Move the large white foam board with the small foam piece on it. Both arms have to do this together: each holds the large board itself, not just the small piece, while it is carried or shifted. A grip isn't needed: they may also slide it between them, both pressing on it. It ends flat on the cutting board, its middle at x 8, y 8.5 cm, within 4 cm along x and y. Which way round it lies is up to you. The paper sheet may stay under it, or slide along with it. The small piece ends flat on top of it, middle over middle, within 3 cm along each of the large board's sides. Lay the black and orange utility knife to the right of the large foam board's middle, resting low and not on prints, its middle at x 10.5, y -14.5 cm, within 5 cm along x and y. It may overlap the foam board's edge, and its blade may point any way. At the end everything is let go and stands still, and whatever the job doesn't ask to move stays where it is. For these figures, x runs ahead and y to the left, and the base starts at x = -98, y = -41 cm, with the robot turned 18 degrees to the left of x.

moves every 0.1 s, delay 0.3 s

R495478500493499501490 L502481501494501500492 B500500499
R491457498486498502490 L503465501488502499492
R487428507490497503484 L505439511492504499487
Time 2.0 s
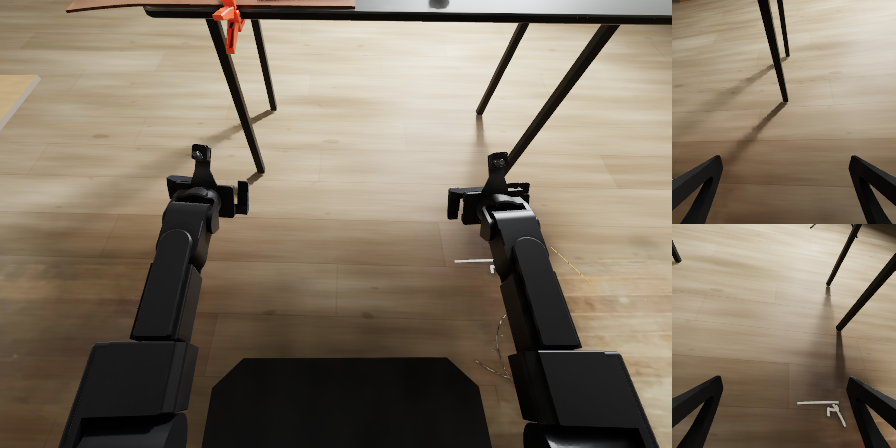C560 R577634349510553584599484499099e582610233 L437633351491552585599515502099e433610234

R489419511492498502491 L502429516494504500493
R491426507491498501485 L502435512492504500488
R490434504489497502491 L504442508491504499493
R490436504489498502484 L504443509491504500488
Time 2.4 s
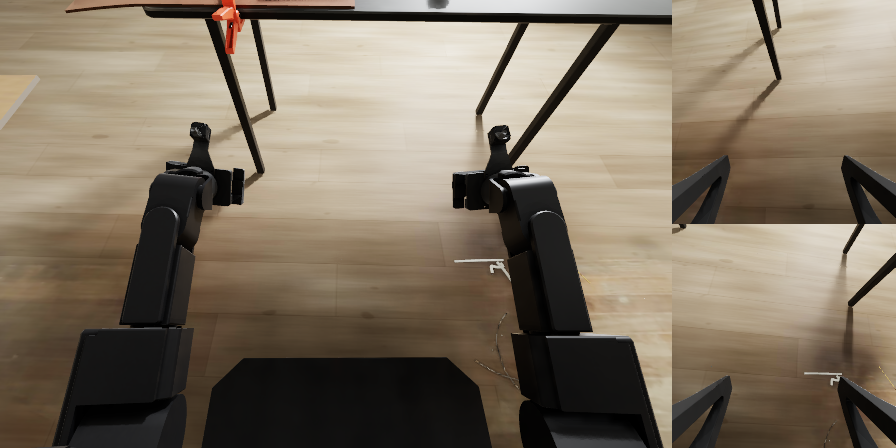C560 R571616348504576565599490505077e584607245 L440618350495573568599512495081e431607244

R490435505489498502490 L504442509491504500493
R502439498484495492485e632329583 L504443509490504500488
R499440493479496495491e586324575 L504444509490504500493e371367560
R491440490476498496486e546331567 L485450501484505511488e383345558
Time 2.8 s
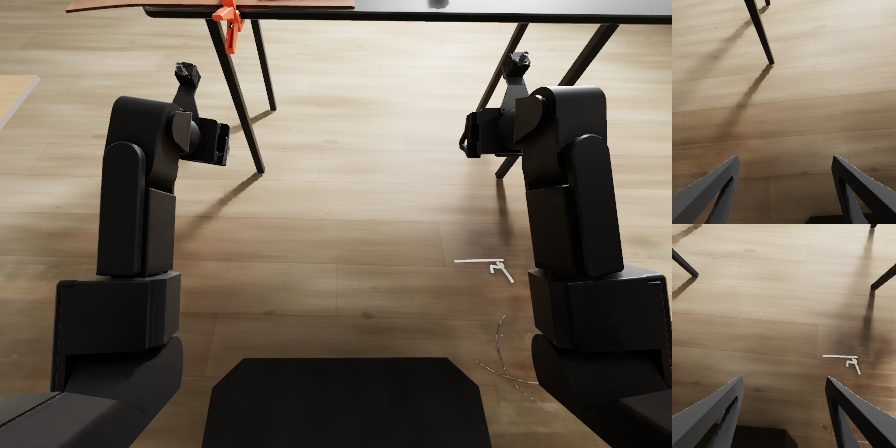C560 R564593350494584554600501509057e600585267 L445598352503584554599504488066e419593261

R493438491476502495492e518345554 L486449499481503508493e427348551
R485443496480504495490e492372544 L497448502482503507489e467365545
R473451504486505496495e472406537 L501448509484502506494
R466473507492503498493 L503460516489500505491
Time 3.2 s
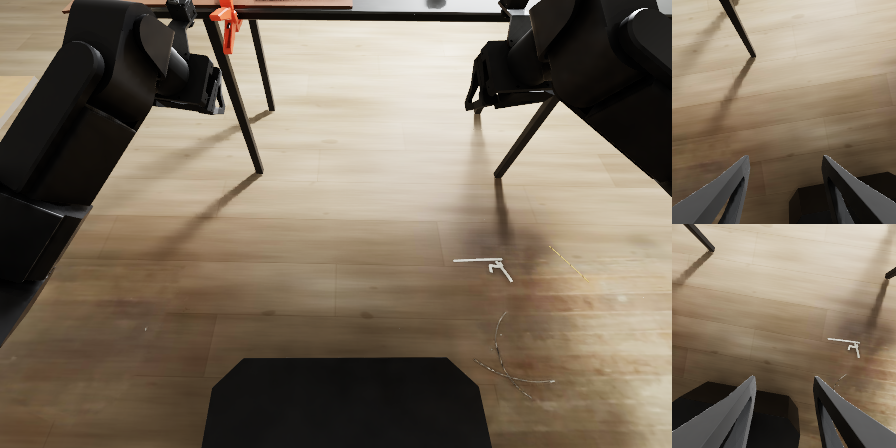C560 R554572347490596528599506514040e616542288 L449580353508593536598501478050e398557279

R460494502492501500500 L509477515490499501494
R465496501492502501500 L515485512490500501500
R481493504496502500500 L508488510495500501500
R479489506497502500500 L509482514497500501500
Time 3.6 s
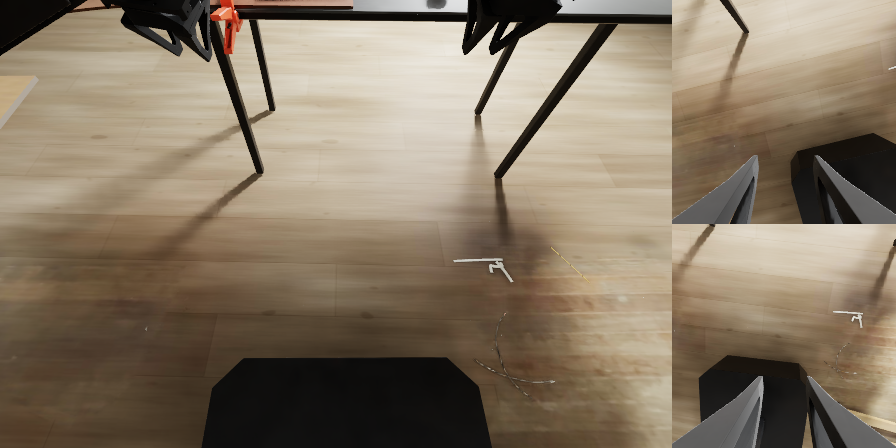C560 R541561348492599515599507509032e608516300 L453565356505598519597500474039e396524290

R474493503494503500500e472478512 L514486512493500499500e522466513
R466491504495502500500e465476514 L517482517493499500500
R476489505 L512482515
R485493505497502500493 L508489511497499499492
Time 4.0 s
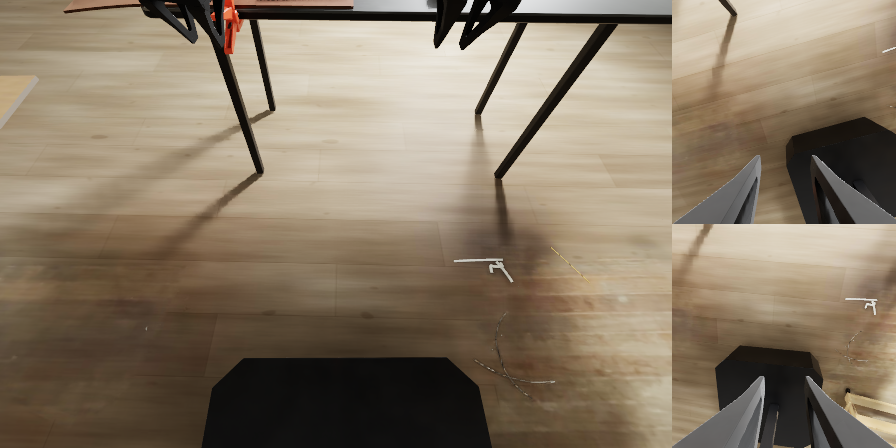C560 R531557348491599507599509506032e599510304 L459561358505599509596498472039e403513296

R486498503496503500493 L506494508495499499492e517478506
R482498502496502500500e479484505 L507489512497498500500e520476506
R484496501e482480502 L508486511499499501500
R493493507501502498500 L505492508498499500500
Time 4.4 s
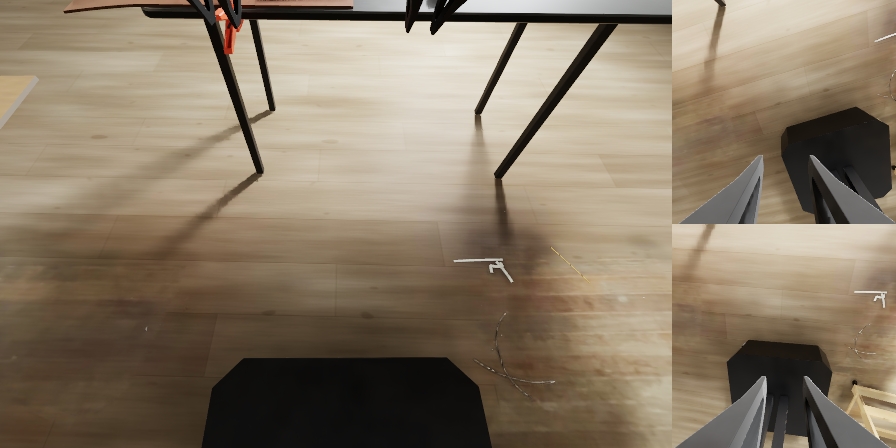C560 R525554349490599505599510503024e591504307 L463558360506600503596495472030e410506299

R494497503 L503496507
R492501501498501500500 L503494507499499499500e512482501
R491502500e488486500 L505492506499499498500e513478500
R492500501497501500500e487482499 L500490509500499501500
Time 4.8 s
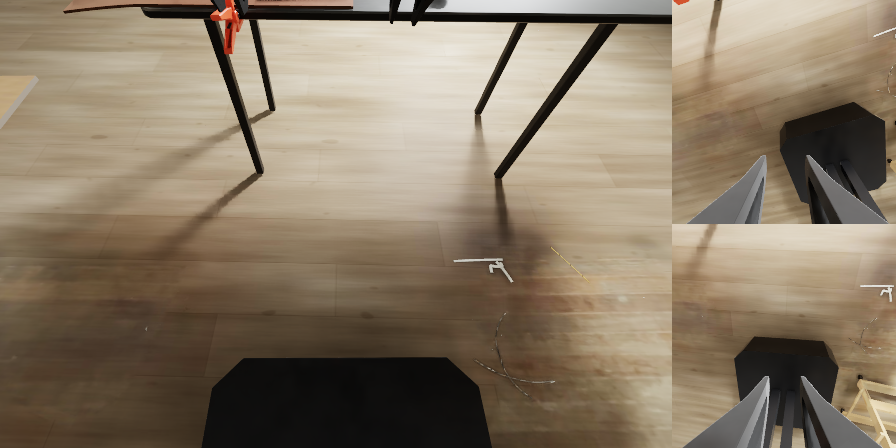C560 R520551350489599504599511502024e585499308 L466555363504600501596496471030e416500301

R496495504 L502493507
R496497504 L501497506
R498503500 L500498504e506491500
R499504500 L500498503e505492499
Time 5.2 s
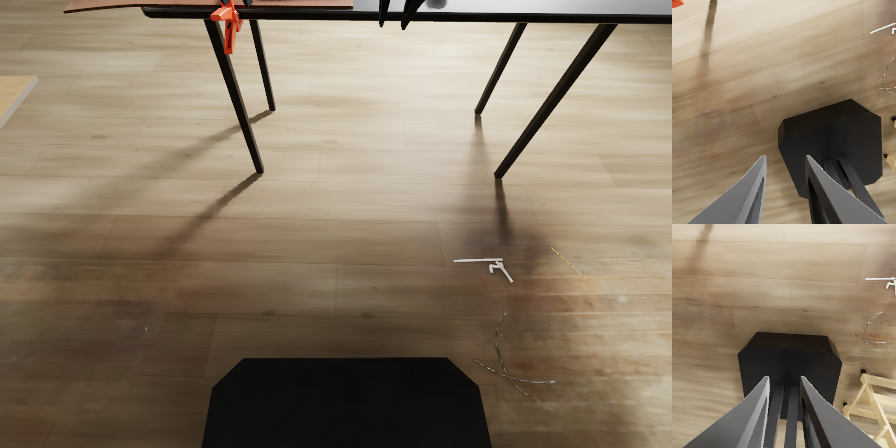C560 R517551350489599501599511501024e582496308 L468553364505600498595495470030e419495301

R500504500 L497496505
R500504500 L500496504
R500504499 L500496504
R499503500 L500497503
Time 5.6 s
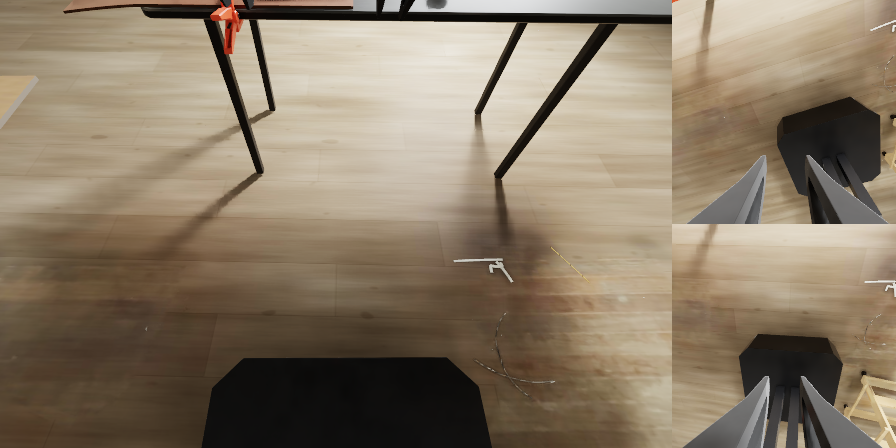C560 R517550350489599501599511501024e581495308 L468553363505600497595495471030e421493301

L500497502
L501497502
L501498501
hold
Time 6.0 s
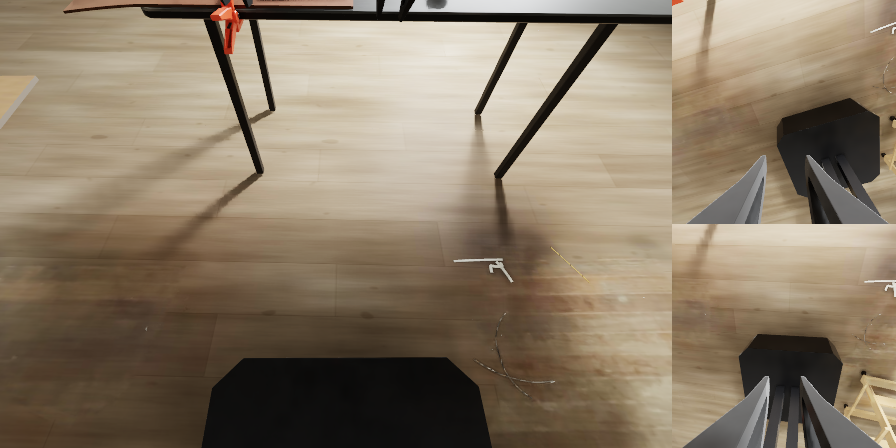C560 R516551350489599501599511501024e581495308 L468553364505600497596495472030e421493301

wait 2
B505501500
B510501500
B515502500
B519502500
B522503500
B523503500
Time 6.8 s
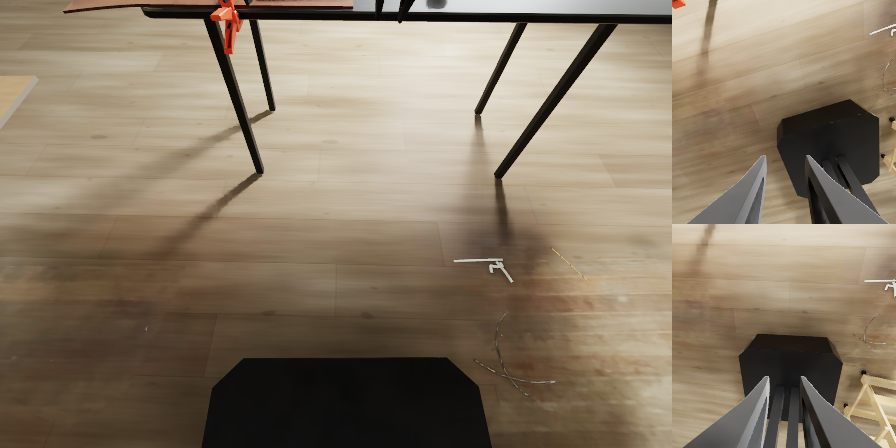C560 R516551350489599501599511501024e581495308 L468553364505600498596495471030e421493302

B523503500
B523503500
B522503500
B522503500
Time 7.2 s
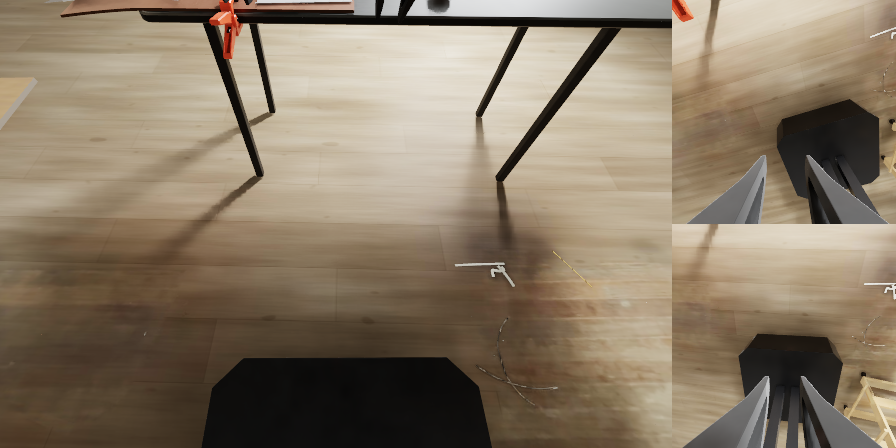C560 R516551350489599501599511501024e581495308 L468553364505600498596495471030e421493301

B522503500
B522504500
B523504500
B523504500
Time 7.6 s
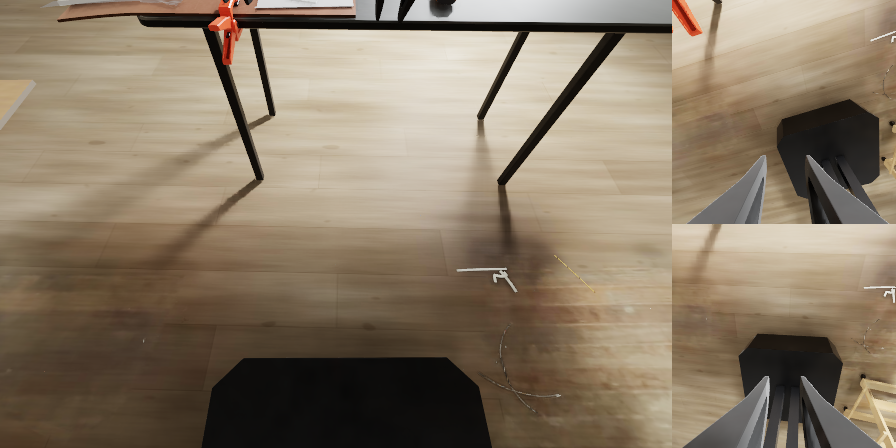C560 R516551350489599501599511501024e581495308 L468553364505600498596495471030e421493301

B523503500
B523503500
B523503500
B523503500
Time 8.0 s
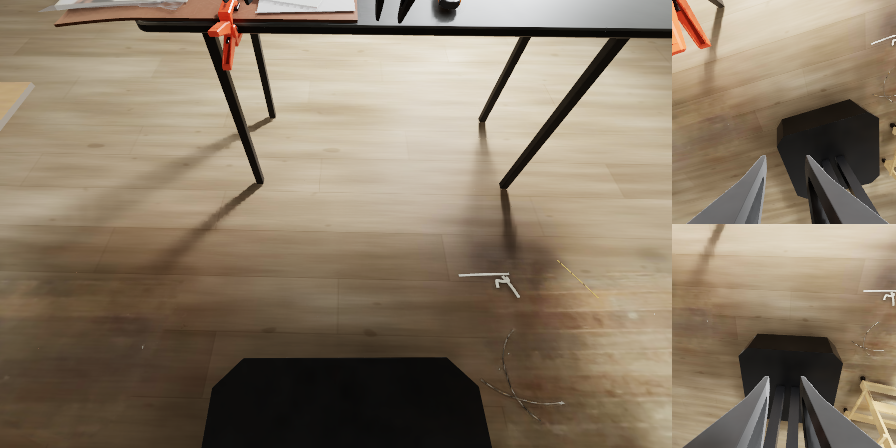C560 R516551350489599501599511501024e581495308 L468553364505600498596495471030e421493301

B523503500
B523503500
B522503500
B522503500
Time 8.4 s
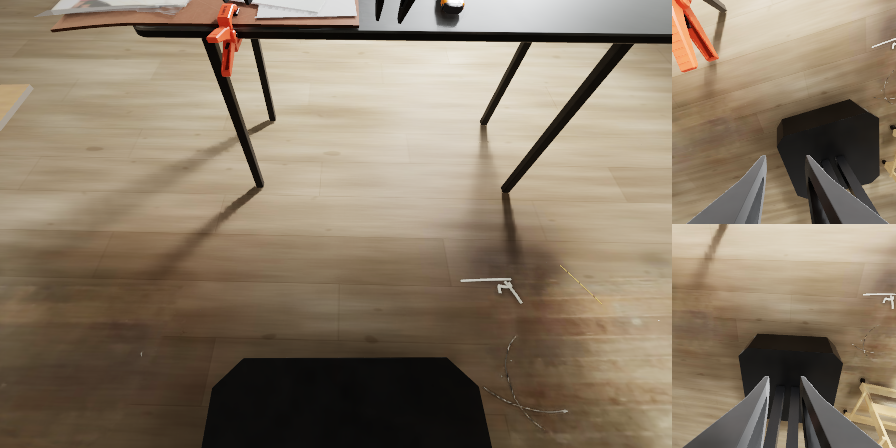C560 R516551350489599501599511501024e581495308 L468553364505600498596495471030e421493301

B522503500
B522503500
B523503500
B523504500
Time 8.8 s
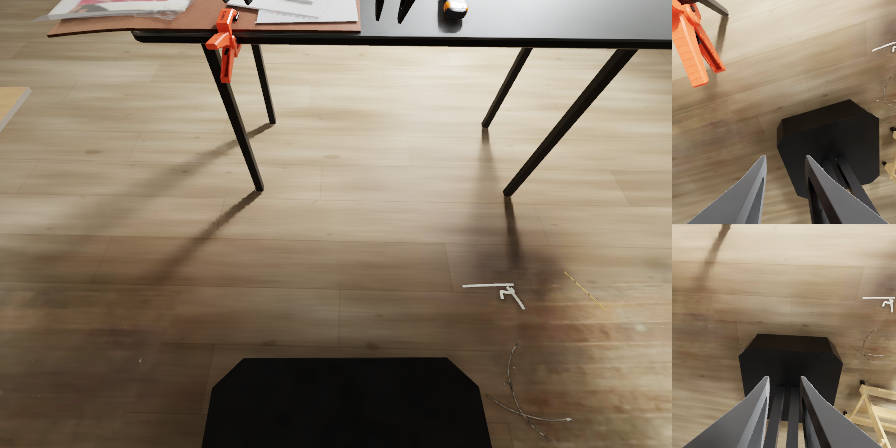C560 R516551350489599501599511501024e581495308 L468553364505600498596495471030e421493301

B523504500
B523504500
B523503500
B522503500
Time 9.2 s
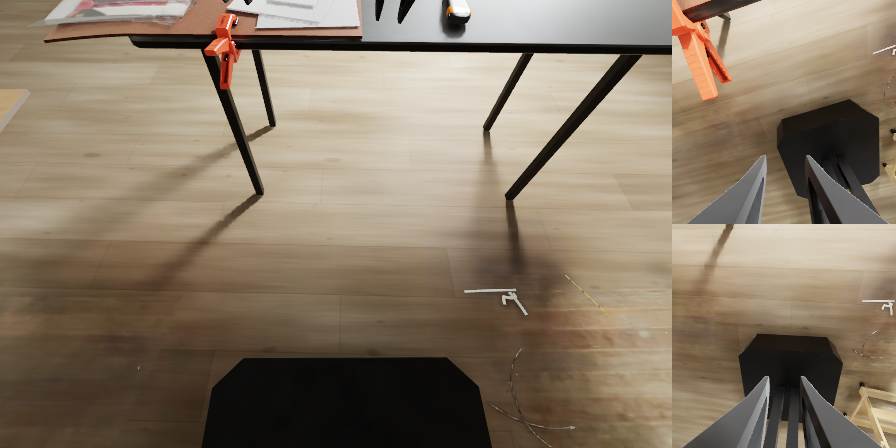C560 R516551350489599501599511501024e581495308 L468553364505600498596495471030e421493301

B522503500
B522503500
B523503500
B523503500
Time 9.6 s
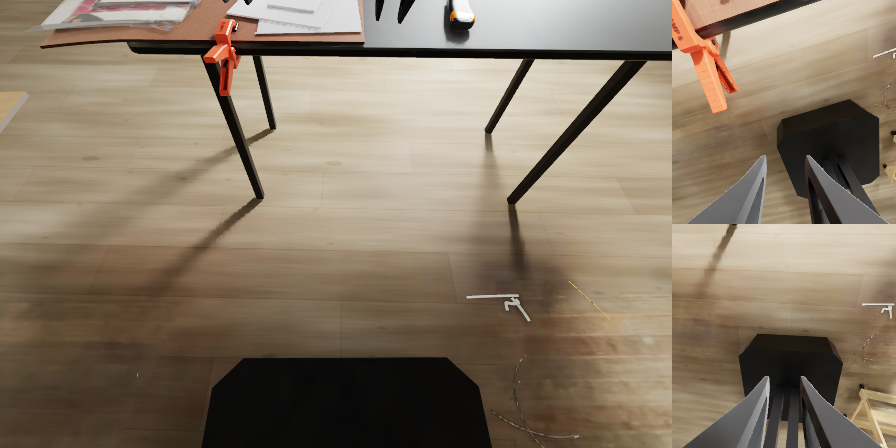C560 R516551350489599501599511501024e581495308 L468553364505600498596495471030e421493301

B523503500
B523503500
B523503500
B522503500
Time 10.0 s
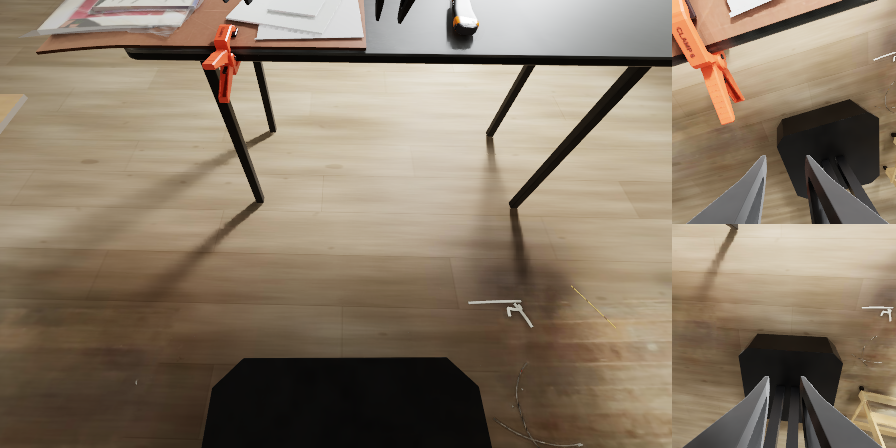C560 R516551350489599501599511501024e581495308 L468553364505600498596495471030e421493301

B522503500
B522504500
B522504500
B523504500
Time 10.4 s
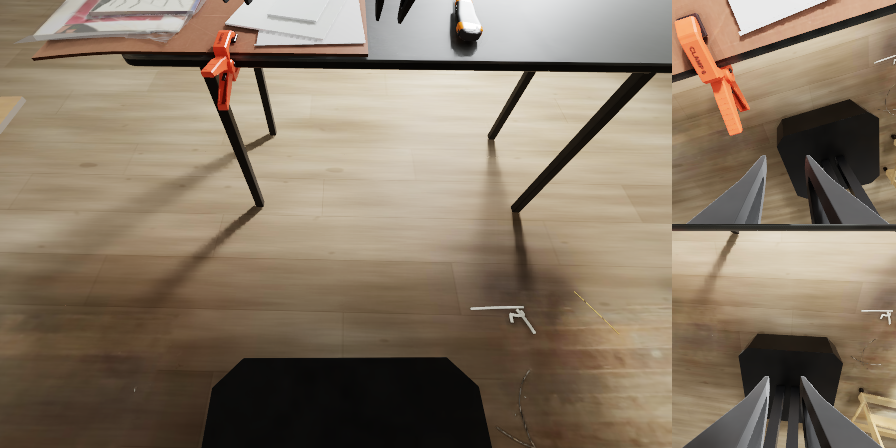C560 R516551350489599501599511501024e581495308 L468553364505600498596495471030e421493301

B523503500
B523503500
B523503500
B523503500
